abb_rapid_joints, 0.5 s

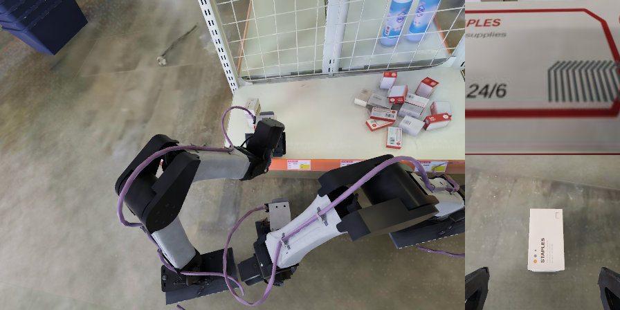R joints 95 131 81 -54 42 111, 80 45 121, 69 -12 -72, -17 -98 1, 81. L joints -52 107 50 13 -27 -22, 329 9 184, 74 -23 -63, -31 -95 -3, 68. Camera -113 41 831, 54 12 -83, -19 -95 -26
T_ROB_R: MoveAbsJ [95.3,131.2,80.7,-54.1,42.3,111.0], vmax, fine, tool0;
T_ROB_R: g_MoveTo 81.2;
T_ROB_L: MoveAbsJ [-52.4,107.4,49.7,12.8,-26.8,-21.9], vmax, fine, tool0;
T_ROB_L: g_MoveTo 67.6;

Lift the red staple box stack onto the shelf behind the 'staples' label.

T_ROB_R: MoveAbsJ [95.4,131.4,80.9,-54.8,42.5,111.1], vmax, fine, tool0;
T_ROB_R: g_MoveTo 80.6;
T_ROB_L: MoveAbsJ [-55.3,129.8,83.0,4.2,-28.3,-23.0], vmax, fine, tool0;
T_ROB_L: g_MoveTo 56.8;
